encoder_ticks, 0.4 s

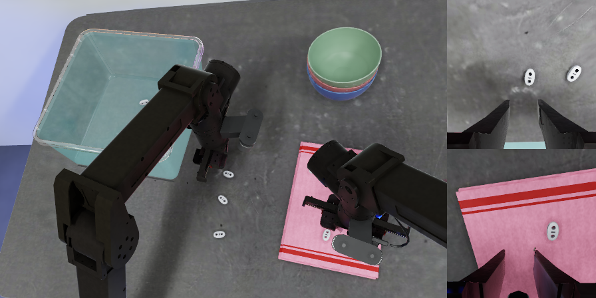R joints 40 103 73 -59 1 -121, 256 -100 57, 0 0 -100, 33 94 0, 25. L joints -22 121 107 -72 0 81, 397 143 78, 3 -4 -100, -97 23 -4, 25. Camera 2 -7 844, 47 17 -87, 7 -99 -15
2501,3218,2876,1380,2065,671,25,1801,3429,3269,1232,2051,2971,25

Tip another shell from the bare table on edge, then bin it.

2500,3218,2874,1377,2066,671,26,1786,3456,3217,1279,2037,3030,26
